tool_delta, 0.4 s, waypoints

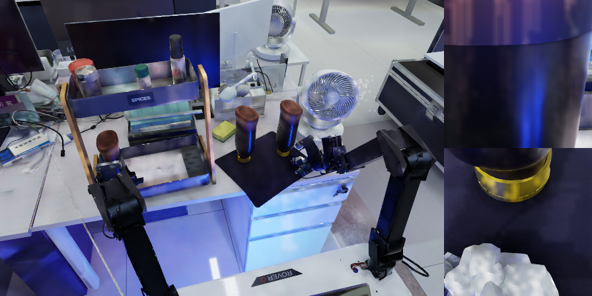R 297 848 810, -46 65 61, 80 1 59, 44. L -351 755 690, -24 3 97, 97 -1 24, 56. Camera 867, 0 69 73, 100 0 0

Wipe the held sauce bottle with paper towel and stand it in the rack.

R501500500500500501456 L484491499505497500460
